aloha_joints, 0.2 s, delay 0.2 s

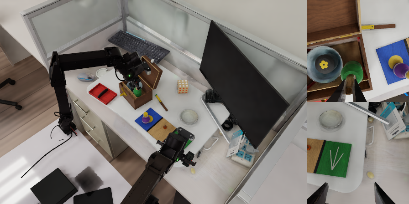R joints 11 45 46 -44 3 2, 250 -258 152, 70 10 -71, 15 -99 0, 62. L joints -25 95 91 -61 -5 -8, 362 143 145, 35 -11 -93, -29 -96 1, 12. Camera -150 -491 1063, 43 43 -79, 71 -70 0
[-0.443, 1.660, 1.580, -1.067, -0.081, -0.144, 0.14, 0.201, 0.780, 0.797, -0.766, 0.051, 0.030, 0.71]

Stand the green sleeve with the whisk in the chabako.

[-0.444, 1.647, 1.451, -0.938, -0.074, -0.139, 0.00, 0.201, 0.780, 0.797, -0.766, 0.051, 0.030, 0.73]
